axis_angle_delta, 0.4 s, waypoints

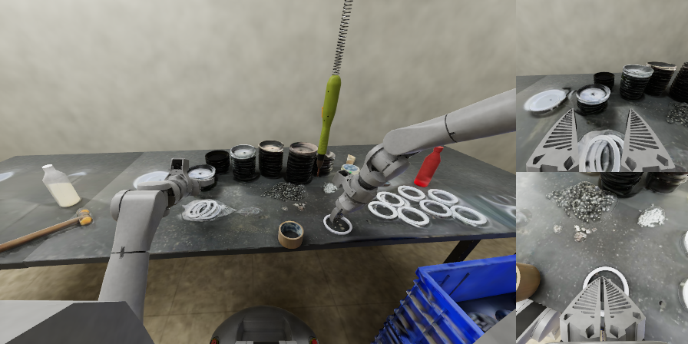R 329 -276 23, 31 12 -94, 40 -92 1, 3. L 436 278 145, 91 0 -42, 0 -100 -1, 118. Base. Camera -233 24 567, 87 0 -50, 0 -100 -1

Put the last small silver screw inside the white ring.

right position: 0.0 0.1 -0.3; rotation: 0.62 0.71 -0.35 0.2; gripper: 0.0
left gripper: 11.9
base: 0.0 0.0 0.0
